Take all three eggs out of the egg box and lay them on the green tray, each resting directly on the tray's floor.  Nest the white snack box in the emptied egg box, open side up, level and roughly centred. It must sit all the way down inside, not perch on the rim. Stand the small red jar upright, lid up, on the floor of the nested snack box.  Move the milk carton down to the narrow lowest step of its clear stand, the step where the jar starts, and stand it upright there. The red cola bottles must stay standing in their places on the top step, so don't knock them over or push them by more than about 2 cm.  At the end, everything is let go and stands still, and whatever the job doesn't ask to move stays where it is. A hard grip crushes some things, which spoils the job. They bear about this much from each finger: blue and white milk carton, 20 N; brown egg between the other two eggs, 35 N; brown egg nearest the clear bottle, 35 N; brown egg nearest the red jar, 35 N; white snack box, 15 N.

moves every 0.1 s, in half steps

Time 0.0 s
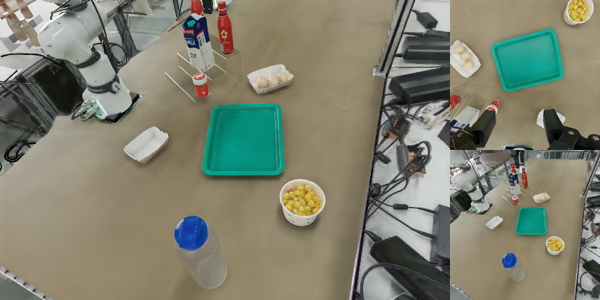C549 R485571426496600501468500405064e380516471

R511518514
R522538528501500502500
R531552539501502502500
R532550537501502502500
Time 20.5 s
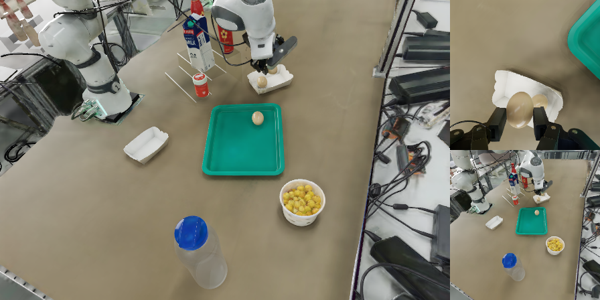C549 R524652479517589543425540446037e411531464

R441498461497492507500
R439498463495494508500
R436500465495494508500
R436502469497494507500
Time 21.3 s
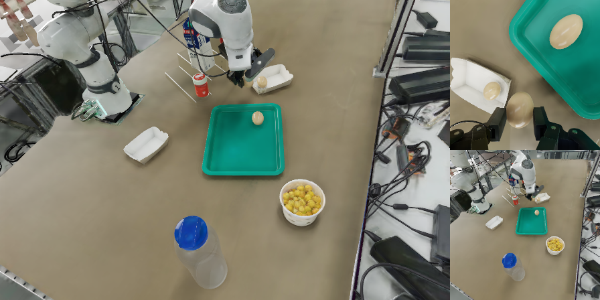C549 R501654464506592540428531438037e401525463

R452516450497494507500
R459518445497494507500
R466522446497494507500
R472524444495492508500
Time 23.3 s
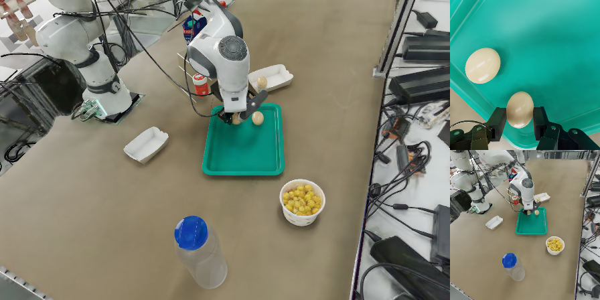C549 R488674438493594535432521430037e408533453

hold
hold
hold
R500500500498500501527
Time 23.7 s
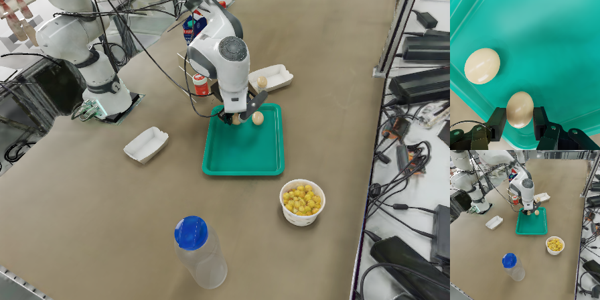C549 R488674438493594535432521430038e408533453

R499498498498500501527
R499496498498500501526
R498492497500500500519
R499470494501500502512
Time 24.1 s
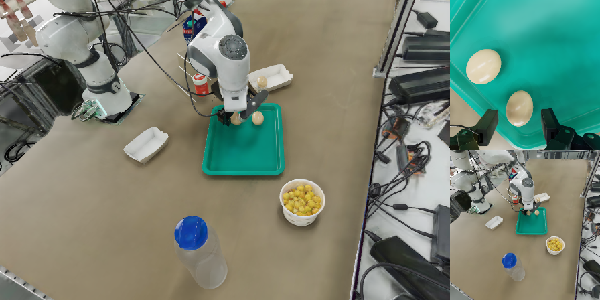C549 R489673438493594534432521430062e408532454

R499450491501500502506
R510438505496508505500
R519444523491518508500
R531470546489520509500
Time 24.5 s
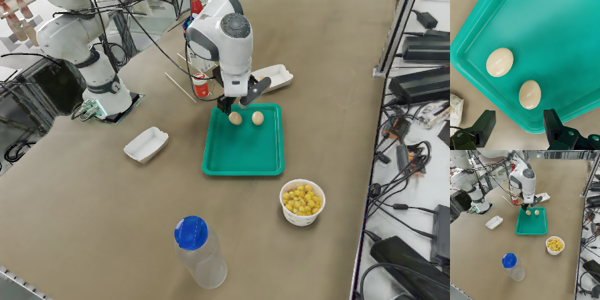C549 R492662441493595532426516435064e405529457

R534486552489520509500
R533498550489520509500
R538496549489520509500
R537494552491520508500
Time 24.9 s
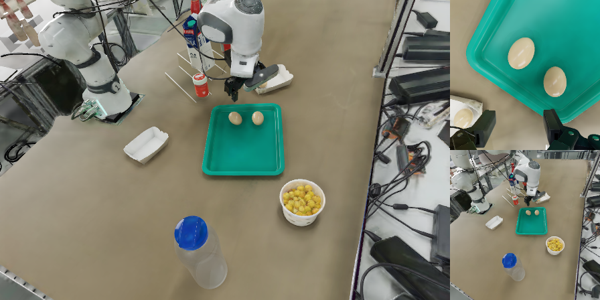C549 R500660453492596526416508447064e407529462

R538494549492520510500
R535496549490522511500
R538494549491520512500
R536494551493520511500
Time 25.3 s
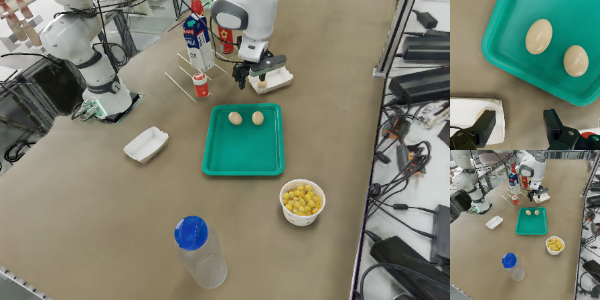C549 R508658464489597522408499460064e412531467

R535494549493520511500
R535494549493520511500
R537494552491520512500
R539494551494520513500
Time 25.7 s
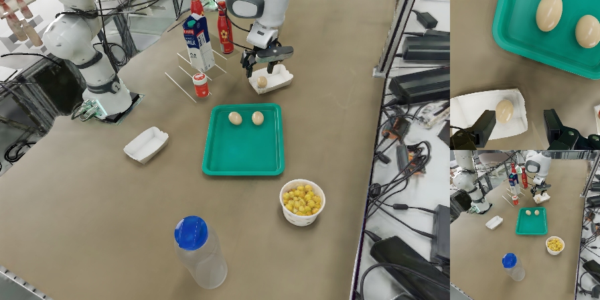C549 R515657476484597520404490475064e417536470

R538494549494520513500
R521496527498512508500
R519498523497510507500
R516500523497514507500
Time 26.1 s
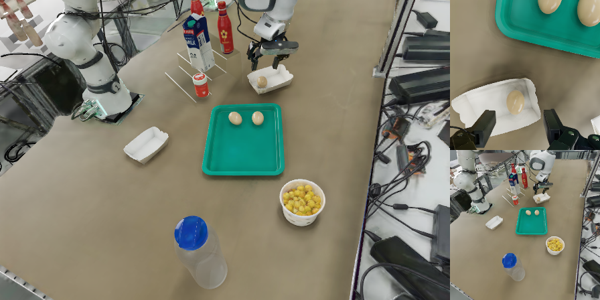C549 R520656482481596520402483486064e422540473

R522502536498512508500
R513502525499506506500
R503510505
R497516499498504501500
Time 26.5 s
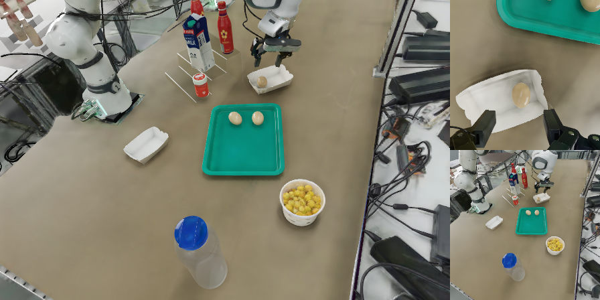C549 R522657487479596520402480490064e426544475

R497520507
R500518507
R499514506
R497514502
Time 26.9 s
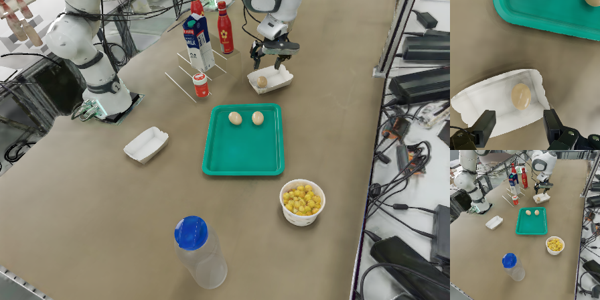C549 R522660488479596519402480491064e426544475

R498516504501502502500
R499514506
R501508502
hold
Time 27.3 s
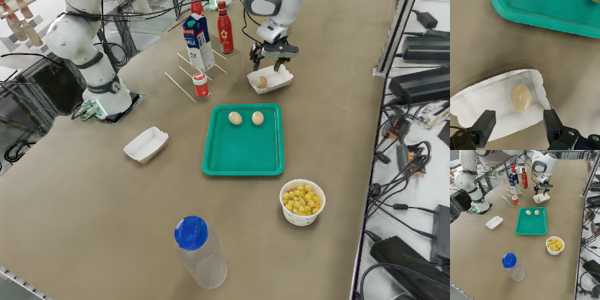C549 R521663488478596520403479492064e427545475

hold
hold
hold
R497524502500502500482
R492544503500504500482
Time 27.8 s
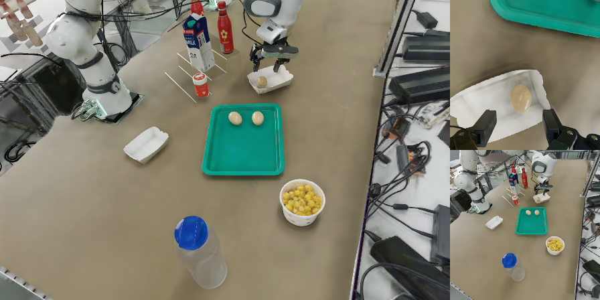C549 R521665488478595520402479493059e427546475

R495542503500502500483
R496528505500500500491
R497518507
R494526506
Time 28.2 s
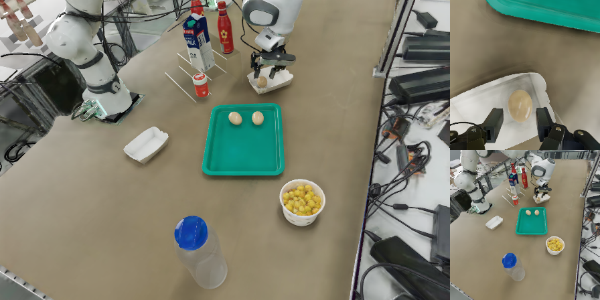C549 R520671489478595520403479493046e428547475

R496526505
R498516504
R499506503
R499508503
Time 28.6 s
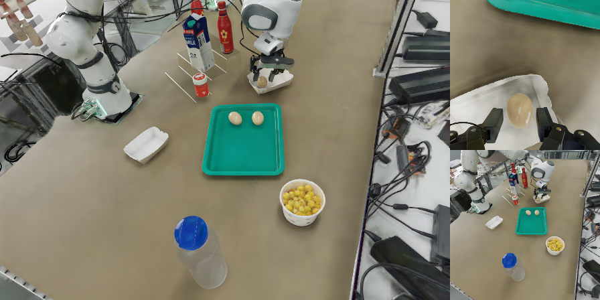C549 R519674490478595520403479493046e429548475

R498514504
R498514504
R499512503
R499506503
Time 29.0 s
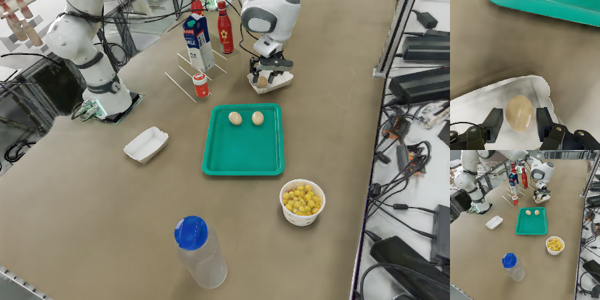C549 R518677490478595520403479493046e429549476

R499506503499500498494
R499506503499500498494
R499502503500500500494
hold
